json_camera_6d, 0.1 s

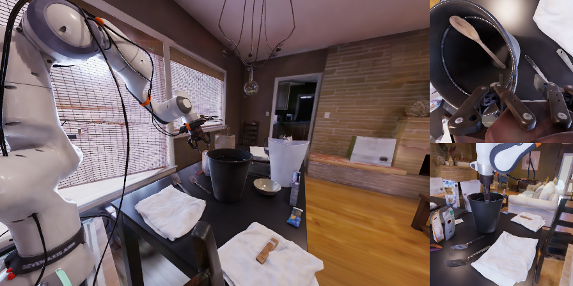R -62 44 798, 38 90 20, -92 38 8, 55. Camera 510, 1 -98 -22
{"arm": {"position": [-0.062, 0.044, 0.798], "rotation": [0.006, 0.211, -0.977, -0.924, 0.376, 0.076], "gripper": 0.055}}

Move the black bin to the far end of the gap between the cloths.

{"arm": {"position": [-0.051, 0.065, 0.807], "rotation": [0.005, 0.217, -0.976, -0.929, 0.362, 0.075], "gripper": 0.055}}
